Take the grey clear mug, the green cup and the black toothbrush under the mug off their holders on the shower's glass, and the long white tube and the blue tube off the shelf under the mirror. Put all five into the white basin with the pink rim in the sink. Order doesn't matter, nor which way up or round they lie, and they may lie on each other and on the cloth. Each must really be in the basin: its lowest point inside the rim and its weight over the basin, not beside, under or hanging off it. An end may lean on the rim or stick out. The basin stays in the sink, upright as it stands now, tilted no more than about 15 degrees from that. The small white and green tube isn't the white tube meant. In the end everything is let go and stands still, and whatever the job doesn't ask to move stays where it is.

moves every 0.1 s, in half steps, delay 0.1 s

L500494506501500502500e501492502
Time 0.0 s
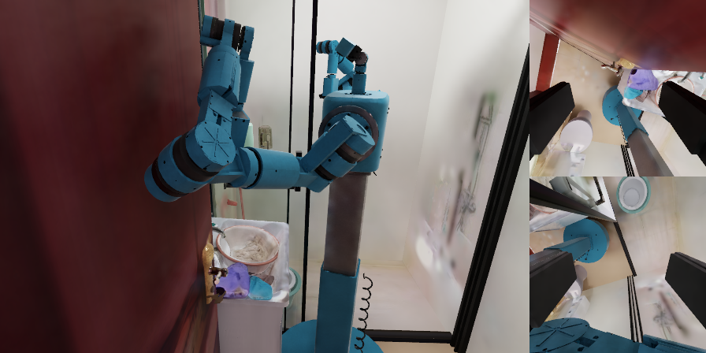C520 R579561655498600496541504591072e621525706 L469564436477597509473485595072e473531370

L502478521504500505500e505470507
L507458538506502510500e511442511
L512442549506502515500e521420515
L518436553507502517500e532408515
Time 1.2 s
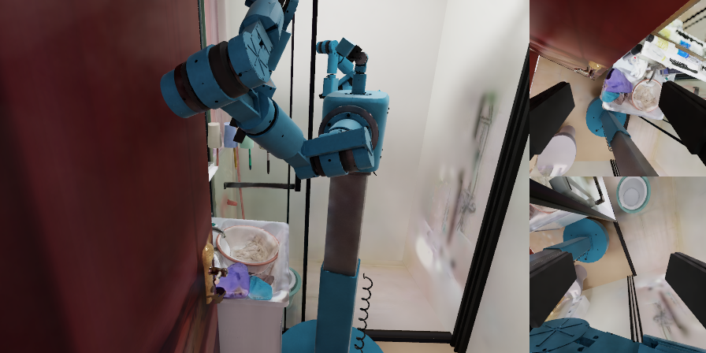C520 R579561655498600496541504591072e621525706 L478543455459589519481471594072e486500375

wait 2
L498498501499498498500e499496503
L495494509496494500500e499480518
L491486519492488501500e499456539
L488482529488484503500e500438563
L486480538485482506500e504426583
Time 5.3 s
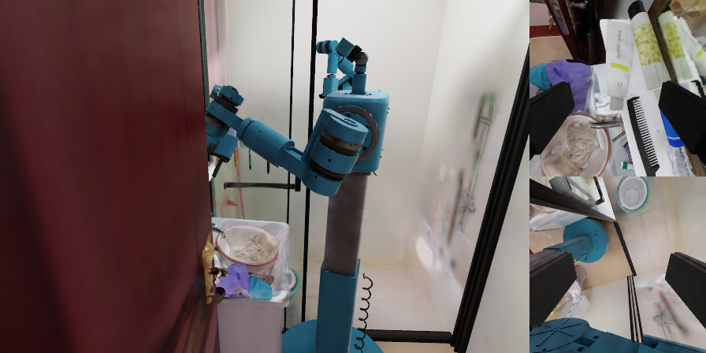C520 R579561655498600496541504591072e621525706 L440601534466581452407478529072e469529498

L499520498e496516502
hold
hold
hold
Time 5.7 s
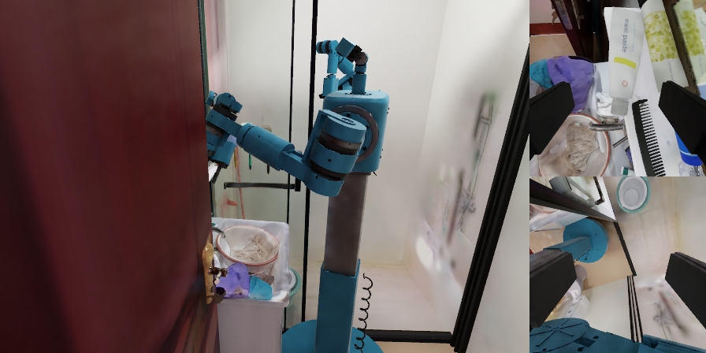C520 R579561655498600496541504591072e621525706 L439605534470582451405480525072e468534498

hold
L491504495498500501468
L485510491494498502468
L489512494496498502481
L495514498500500500495
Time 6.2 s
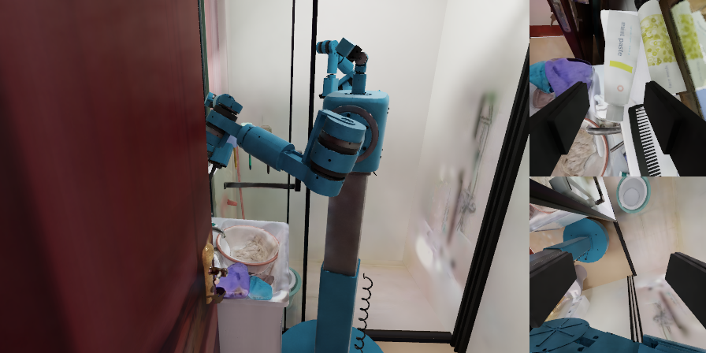C520 R579561655498600496541504591072e621525706 L437606533469580449405480525045e468535498

L495518493
L494520492
L495520493
L496518495
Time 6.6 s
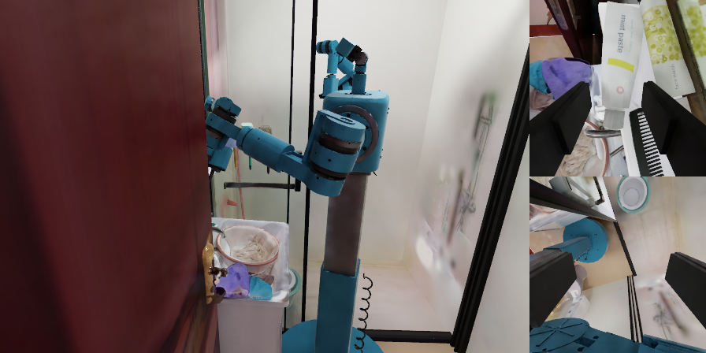C520 R579561655498600496541504591072e621525706 L436610532470581449405480525042e467537498

L496514495
L497510497
L497508499
L498504501500500500472
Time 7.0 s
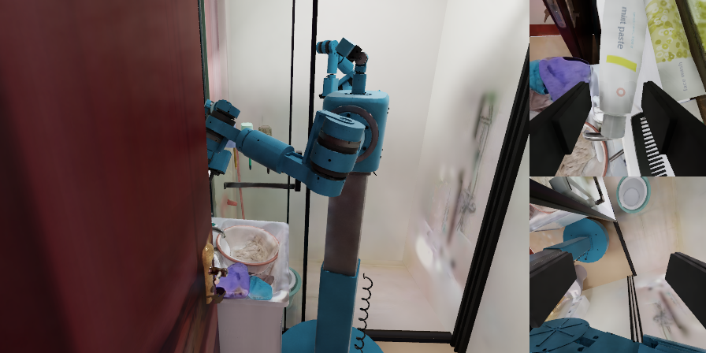C520 R579561655498600496541504591072e621525706 L436613531470581449405480525042e467538497

L500502500500500500472
L500500500500500500483
L500500500500500500483
L500500500500500500484
L502488499
L504478498
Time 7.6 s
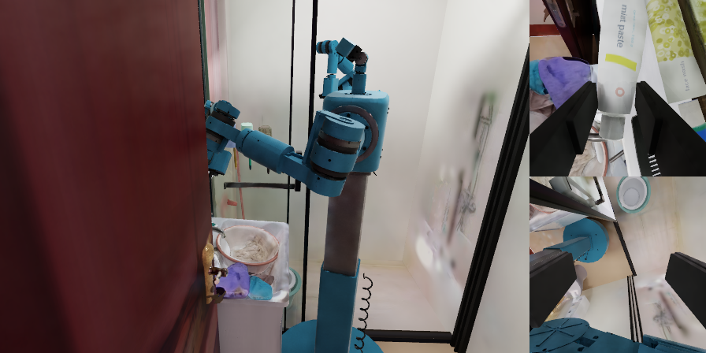C520 R579561655498600496541504591072e621525706 L435613531470580449405480525031e467538497

L504474500
L506472500
L504476498
L502488499
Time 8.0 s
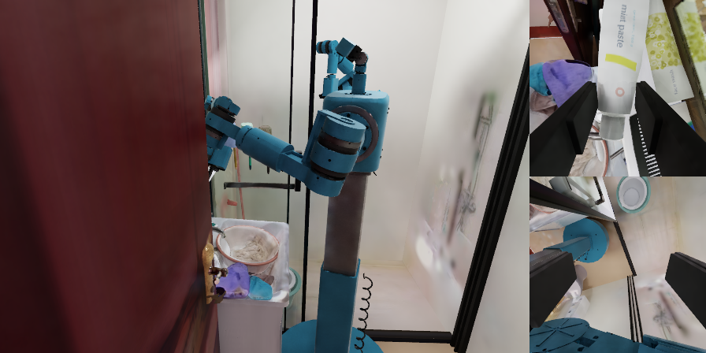C520 R579561655498600496541504591072e621525706 L436608531469580449405480525031e467536497

hold
hold
hold
L511498506498506496490e503500501
L543496519497522488490e503496503
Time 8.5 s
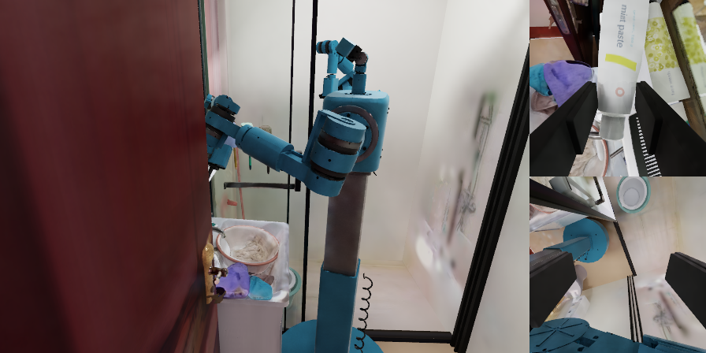C520 R579561655498600496541504591072e621525706 L437607531470580449405481526031e467535497

L583492533497544477490e503492501
L616482541496564469490e504490500
L637470543497578467490e505490502
L645458535498590468490e506490504
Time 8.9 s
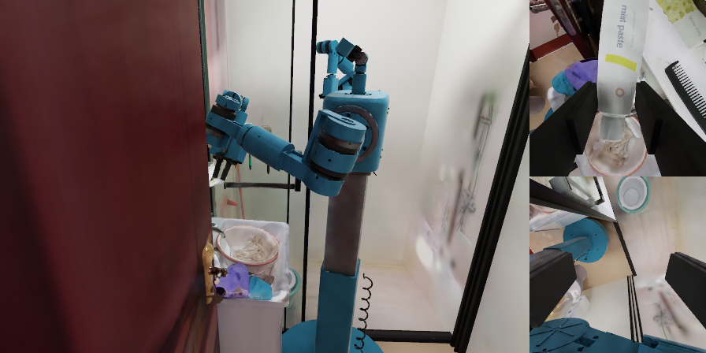C520 R579561655498600496541504591072e621525706 L457604538467585459421499561031e467533497

L644448525500594474490e506492504
L634442516503592481490e506494504
L615442506505586487490e503494503
L592446499508574492490e503496501
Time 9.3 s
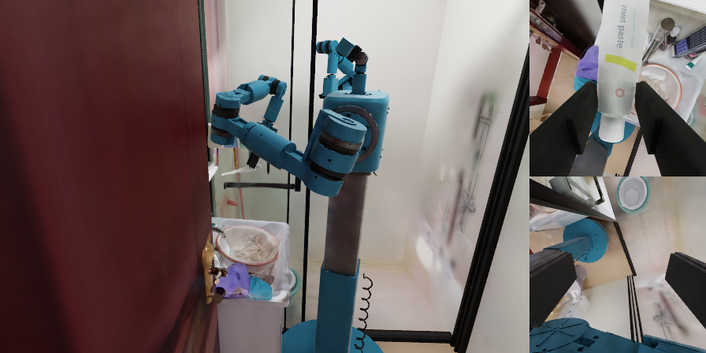C520 R579561655498600496541504591072e621525706 L487593542462591484480508598031e468532497

L566458497509556496490e501498502
L536476498506532498490e500500500
L513490499502512499490e500500500
hold
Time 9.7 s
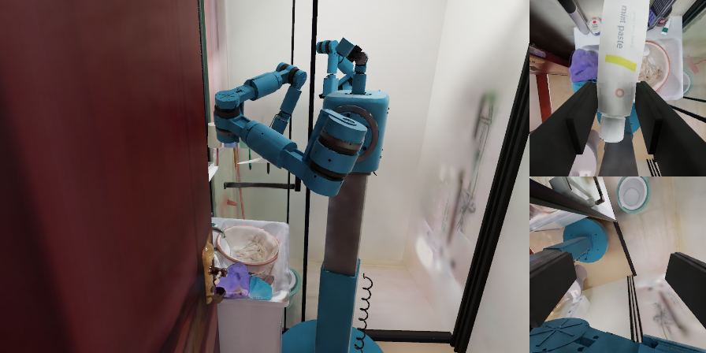C520 R579561655498600496541504591072e621525706 L499585541462593502515504599031e469531498

hold
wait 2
L499510507502498499490e499508503
L491540530505494496490e495532504
L482580555507488491490e492562506
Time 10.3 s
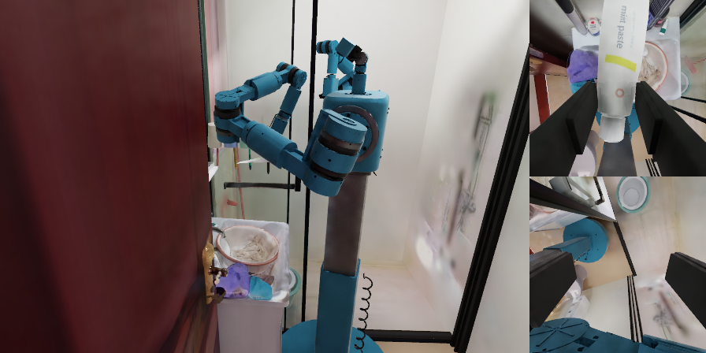C520 R579561655498600496541504591072e621525706 L498588544463593504514501599031e468536498

L469618571509484490490e492592508
L459654580510482492490e497616508
L454690577508484494490e504634505
L455716564506488498490e515646500
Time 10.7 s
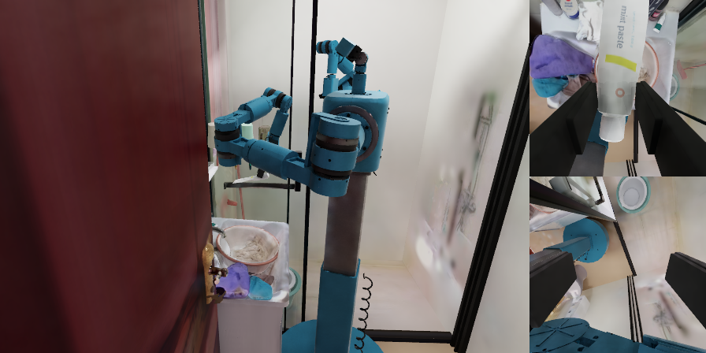C520 R579561655498600496541504591072e621525706 L490620563468594508502492600031e469558499

L460730545503490503490e531650496
L471734523501498508490e543650489
L490734502499506509490e551644483
L508718484498512510490e559628480
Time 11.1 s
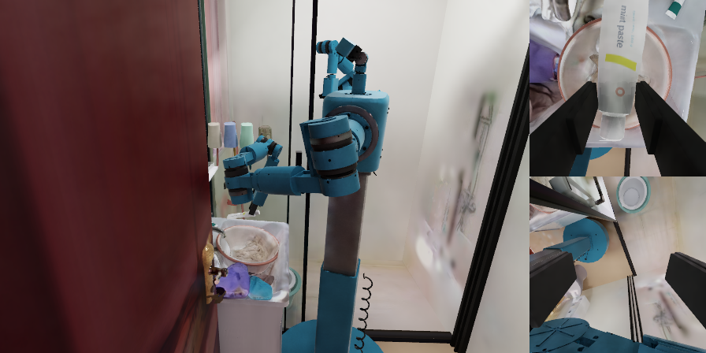C520 R579561655498600496541504591072e621525706 L482663571464593510500489599031e475584498

L523690473495516509490e561610479
L532654472497516508490e557588481
L531612476498514505490e547564483
L524564484496510502490e528538490
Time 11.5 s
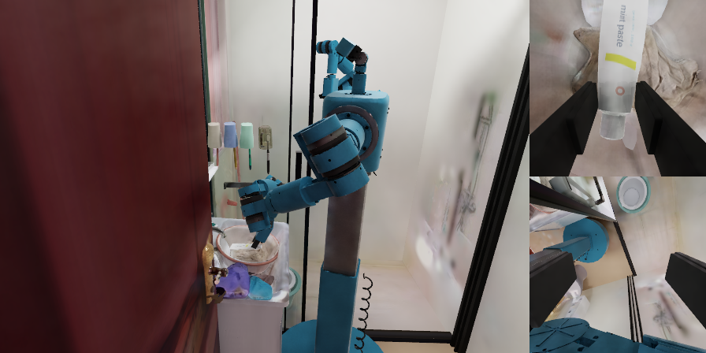C520 R579561655498600496541504591072e621525706 L487700567459590513511491599031e486605494

L512524493e512514497
L501504497
hold
hold
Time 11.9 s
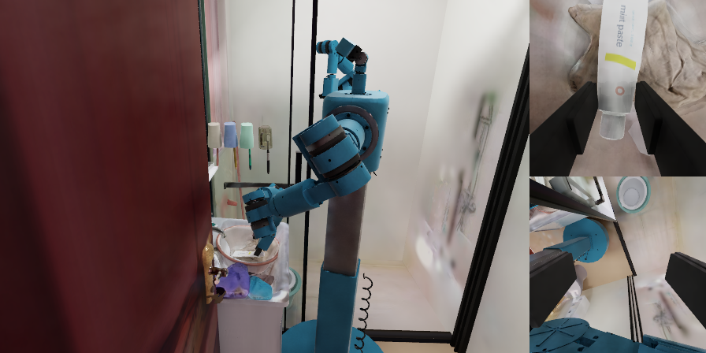C520 R579561655498600496541504591072e621525706 L489706565459590513514492599031e489610493

hold
L500508500
L500514500
L502514499
L502512499
L500510500
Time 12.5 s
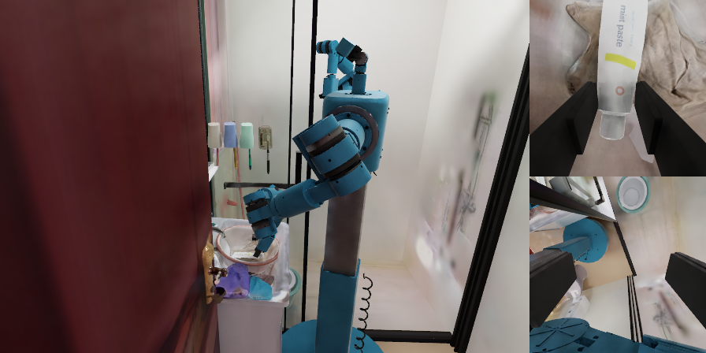C520 R579561655498600496541504591072e621525706 L488708565459590513514492599031e490610493

L500510500
L500510500
L500506500
L500502500500500500514
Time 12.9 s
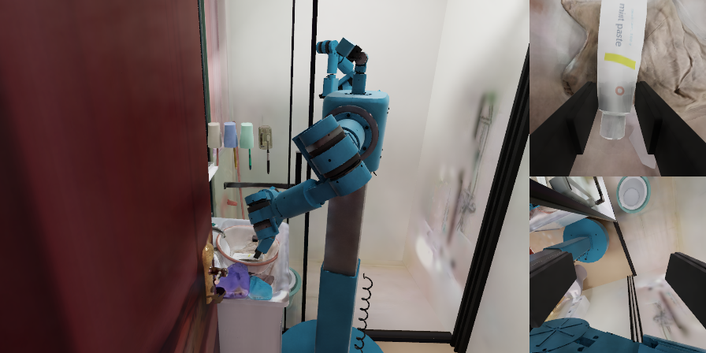C520 R579561655498600496541504591072e621525706 L488710565459590513514492599031e491611493

L499500498500500500509
hold
hold
hold
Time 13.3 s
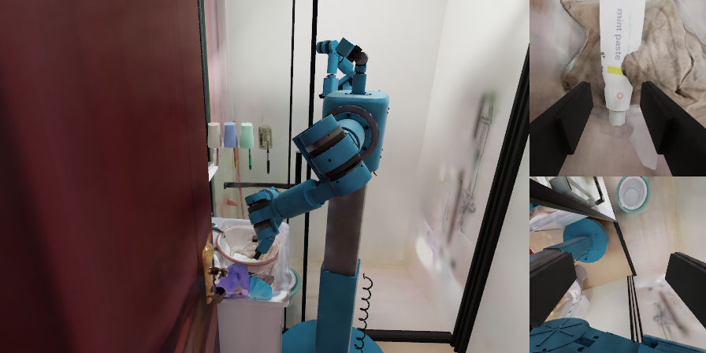C520 R579561655498600496541504591072e621525706 L488710565459590513514492599040e491611493

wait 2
L500488500
L500476500
L501478502
L498490501
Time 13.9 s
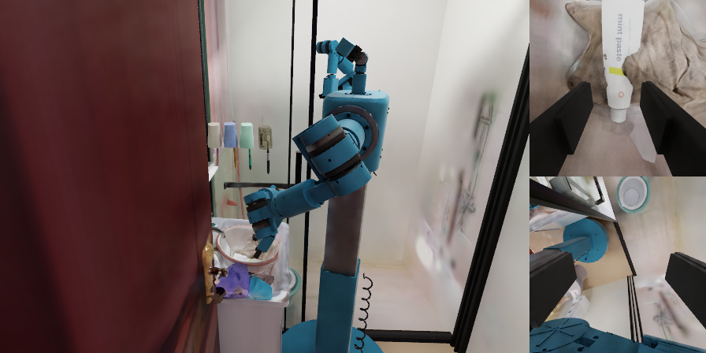C520 R579561655498600496541504591072e621525706 L488707565458590513515493599040e490610493

L500498500
hold
hold
L492492501503496501500e496494502
L467472505504486500500e482478508
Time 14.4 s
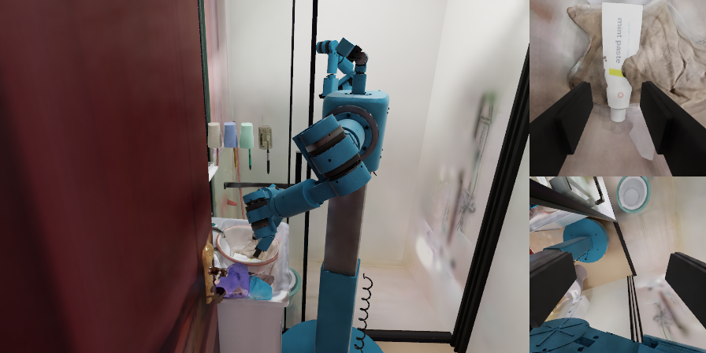C520 R579561655498600496541504591072e621525706 L488706565458590513514492599040e489609494

L439442510504474500500e467452516
L414408518510464502500e453428522
L401376522514456503500e443404524
L401352522516452502500e443384524
